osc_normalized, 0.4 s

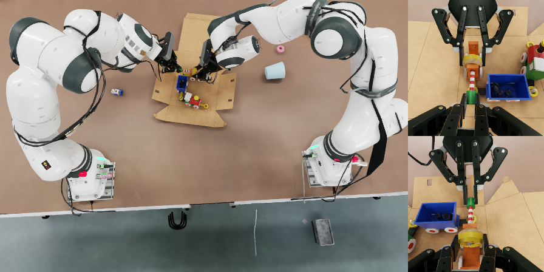R 420 33 51, 14 69 -71, 98 -20 0, 40. L 436 116 63, -12 -57 -82, -98 21 0, 16. Camera -255 16 1139, 31 0 -95, -6 -100 -1

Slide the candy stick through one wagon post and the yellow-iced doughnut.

[0.000, -0.002, -0.001, -0.004, -0.001, -0.001, 0.09, -0.001, -0.002, 0.001, 0.000, 0.000, 0.000, 0.99]
